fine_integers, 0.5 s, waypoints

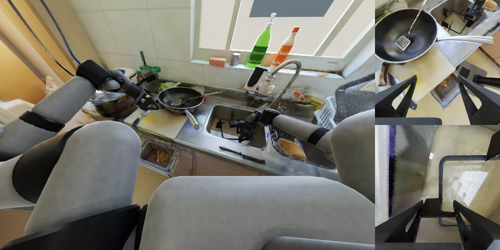R 488 -276 -40, -3 16 -99, 100 -9 -4, 65. L 507 228 204, 31 -56 -77, -88 -48 0, 89. Base. Camera 64 62 501, 70 0 -72, 0 -100 0
48849,-27574,-3984,-22151,-20218,-1317,6543,50676,22810,20406,22966,-13646,8282,8893,0,0,0

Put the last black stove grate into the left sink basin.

49494,-27293,-10106,-22127,-20369,-1485,2401,50678,22802,20429,22981,-13645,8308,8893,0,0,-4
